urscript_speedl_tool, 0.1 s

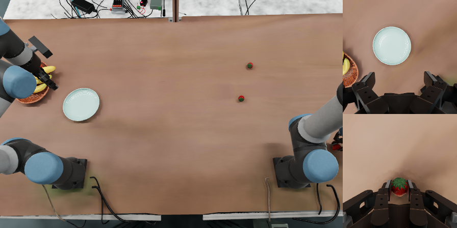R 796 1000 228, -1 100 0, 63 0 -77, 26. L -505 698 427, 0 100 0, 73 0 -68, 85. Camera 1033, -2 93 37, 100 2 0

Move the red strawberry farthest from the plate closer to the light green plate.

speedl(in_tool([0.002, -0.078, -0.135, 0.00, 0.00, 0.00]), a=5) # right
rq_move(255) # right
speedl(in_tool([0.000, 0.000, 0.000, 0.00, 0.00, 0.00]), a=5) # left
rq_move(0) # left
